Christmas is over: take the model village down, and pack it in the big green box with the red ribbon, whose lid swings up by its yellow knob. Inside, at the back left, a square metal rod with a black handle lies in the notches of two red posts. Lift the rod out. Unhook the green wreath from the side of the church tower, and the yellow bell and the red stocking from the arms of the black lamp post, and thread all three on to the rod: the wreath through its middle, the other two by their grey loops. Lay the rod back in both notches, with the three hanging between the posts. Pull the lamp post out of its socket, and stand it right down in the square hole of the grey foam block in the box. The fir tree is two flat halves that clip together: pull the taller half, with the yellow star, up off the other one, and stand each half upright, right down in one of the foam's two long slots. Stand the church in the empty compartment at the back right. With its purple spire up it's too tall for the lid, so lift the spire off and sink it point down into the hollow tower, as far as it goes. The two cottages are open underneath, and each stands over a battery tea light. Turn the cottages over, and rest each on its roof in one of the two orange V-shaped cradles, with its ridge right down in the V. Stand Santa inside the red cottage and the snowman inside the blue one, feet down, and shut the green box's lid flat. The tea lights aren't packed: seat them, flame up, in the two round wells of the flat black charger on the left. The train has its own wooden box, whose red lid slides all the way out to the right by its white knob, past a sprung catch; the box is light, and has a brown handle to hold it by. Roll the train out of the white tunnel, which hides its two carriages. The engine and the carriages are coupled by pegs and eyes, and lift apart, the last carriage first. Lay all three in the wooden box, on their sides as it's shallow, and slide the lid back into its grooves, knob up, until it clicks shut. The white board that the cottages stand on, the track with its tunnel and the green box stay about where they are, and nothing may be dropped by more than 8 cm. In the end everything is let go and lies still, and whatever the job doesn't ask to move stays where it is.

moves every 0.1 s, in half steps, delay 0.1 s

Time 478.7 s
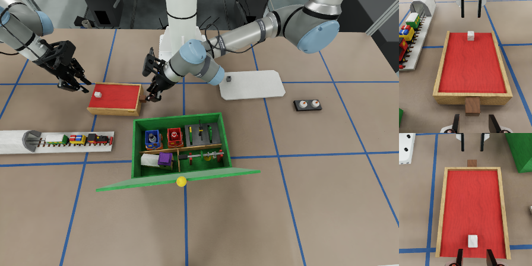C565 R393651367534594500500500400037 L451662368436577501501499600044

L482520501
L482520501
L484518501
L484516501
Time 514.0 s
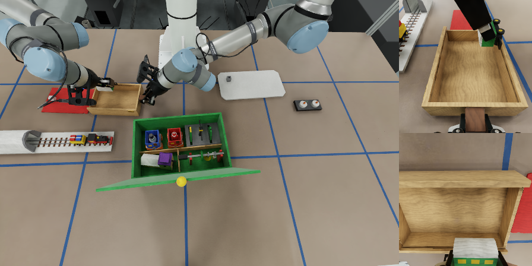C565 R405658376501587550400500501060 L444669368436576501502499600027

R498530500
R500530500
R500526500
R500524500
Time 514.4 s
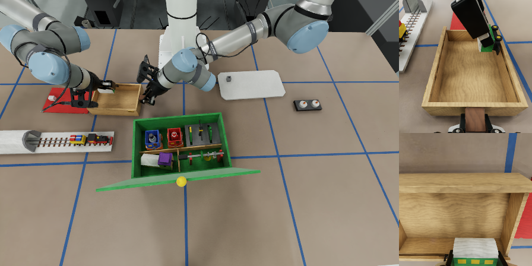C565 R405662376501587550400500501060 L444669368436576501502499600027

R500522500
R500520500
R500518500
R500516498
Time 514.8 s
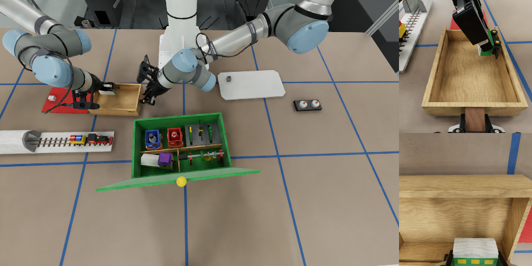C565 R405664376501587550400500501060 L444669368436576501502499600027

R500514498
R500512498
R500512498
R500510500
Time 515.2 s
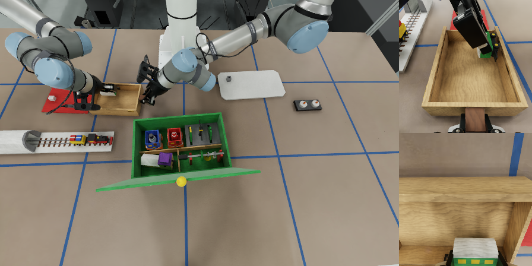C565 R405666376500587550400500501060 L444669368436576501502499600027

R500510500
R500510500
R500510500
R500510498
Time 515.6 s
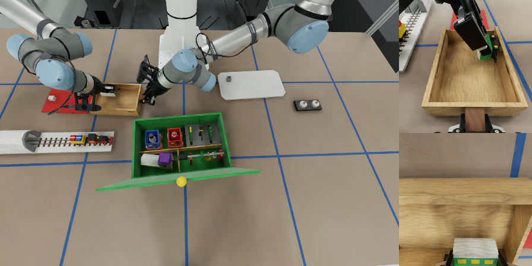C565 R405667376501587550400500501060 L444669368436576501502499600027

R500508498
R500508498
R500508500
R500508500
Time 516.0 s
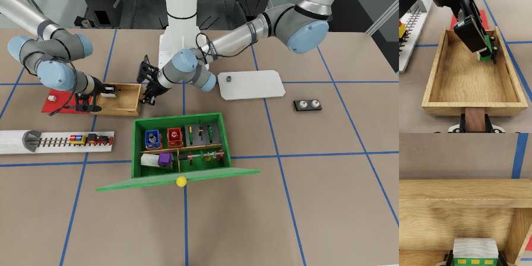C565 R405668376500587550400500501060 L444669368436576501502499600027

R500508500
R500508500
R500506498
R500504498
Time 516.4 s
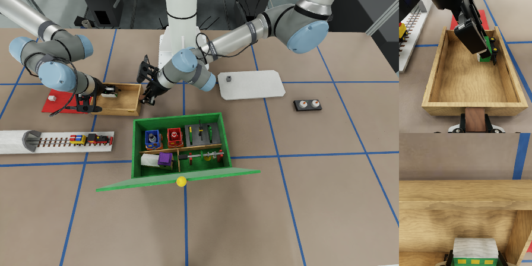C565 R405669376500587550400500501060 L444669368436576501502499600027

hold
hold
hold
R500500500500500500514
R500500500500500500510
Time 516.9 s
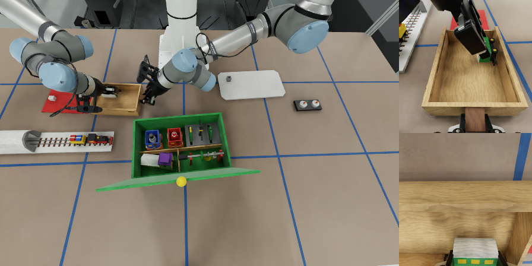C565 R405669376500587550400500501060 L444669368436576501502499600027

R500500500500500500510
R500500500500500500510
R500500500500500500507
hold
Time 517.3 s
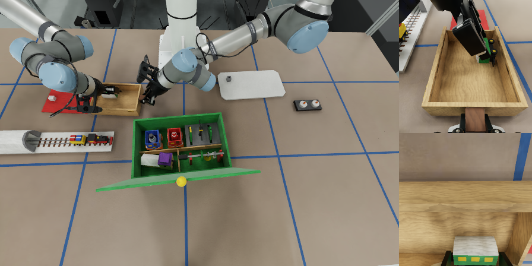C565 R405669376500587550400500501070 L444669368436576501502499600027

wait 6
R501474486
R499450471
R495428450488498500491
R492414431476498498491
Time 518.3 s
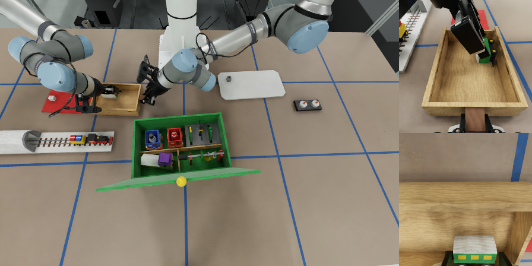C565 R405666374500587550400500501070 L444669368436576501502499600027

R486426430466498498491
R484442434458498498490
R482460446458500498500
R483470450455500500500
